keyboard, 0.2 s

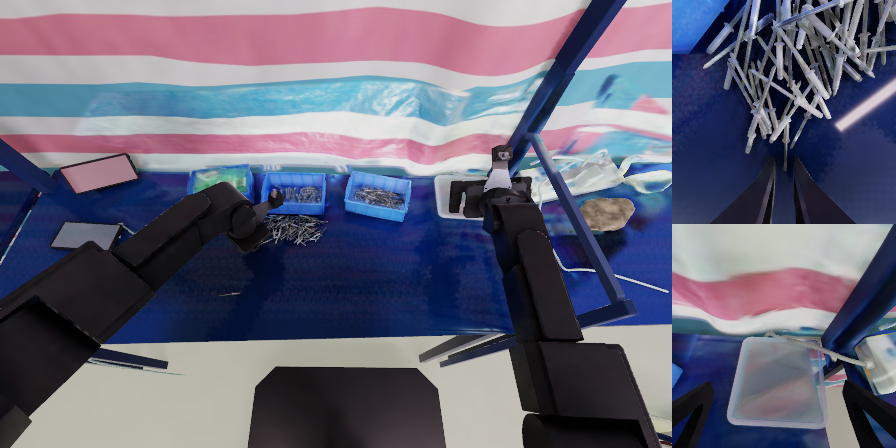R 300 512 390, 9 54 84, 99 -12 -2, 99. L -194 611 298, 0 100 1, 72 0 -69, 13. Base. Camera 623, -1 87 50, 100 1 0

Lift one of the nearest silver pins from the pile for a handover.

R> a13 f4 s3 k2 q1 j4 x43 L> d1 r1 x13
